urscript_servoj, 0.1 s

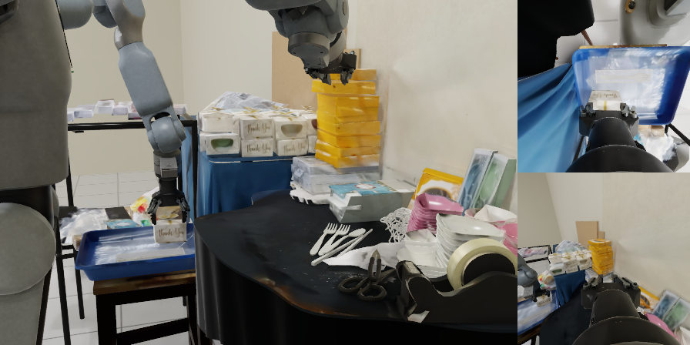R joints 61 38 -103 102 100 1 -9, 610 -56 329, 58 72 -38, 78 -62 1, 25. L joints 137 44 -44 -96 -33 24 21, 348 433 -113, 2 21 -98, -99 13 1, 75. Camera 118 -893 379, 35 91 -24, 93 -36 0
servoj([1.0620, 0.6689, -1.7968, 1.7885, 1.7459, 0.0153, -0.1582]) # right
rq_move(193) # right
servoj([2.3953, 0.7606, -0.7708, -1.6740, -0.5718, 0.4131, 0.3615]) # left
rq_move(69) # left

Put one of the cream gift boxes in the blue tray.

rq_move(191) # right
servoj([2.4178, 0.7823, -0.7690, -1.6543, -0.5969, 0.4010, 0.3382]) # left
rq_move(101) # left
